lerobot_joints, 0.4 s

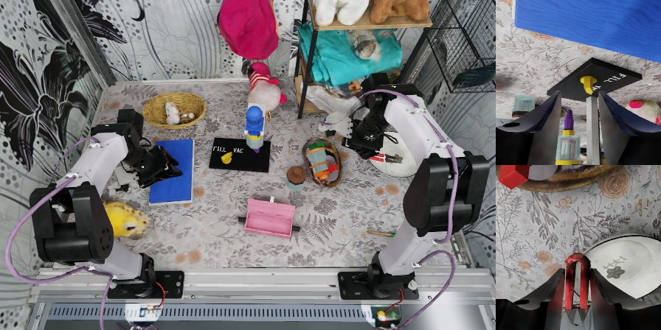R joints 3 102 87 -69 -7 -73, 345 -303 122, 11 12 -99, 97 -25 8, 23. L joints 3 90 64 -59 16 -114, 305 247 102, 11 -25 -96, 90 44 -1, 34. Camera -117 6 852, 50 3 -86, 1 -100 -3
{"right_j1.pos": 2.6, "right_j2.pos": 102.1, "right_j3.pos": 87.5, "right_j4.pos": -68.8, "right_j5.pos": -6.8, "right_j6.pos": -72.5, "right_grip.pos": 26, "left_j1.pos": 2.6, "left_j2.pos": 90.1, "left_j3.pos": 64.2, "left_j4.pos": -59.0, "left_j5.pos": 16.0, "left_j6.pos": -113.7, "left_grip.pos": 37}

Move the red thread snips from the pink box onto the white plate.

{"right_j1.pos": -11.0, "right_j2.pos": 116.6, "right_j3.pos": 106.2, "right_j4.pos": -75.8, "right_j5.pos": -10.2, "right_j6.pos": -91.7, "right_grip.pos": 0, "left_j1.pos": 2.6, "left_j2.pos": 90.1, "left_j3.pos": 64.2, "left_j4.pos": -59.0, "left_j5.pos": 16.0, "left_j6.pos": -113.7, "left_grip.pos": 38}
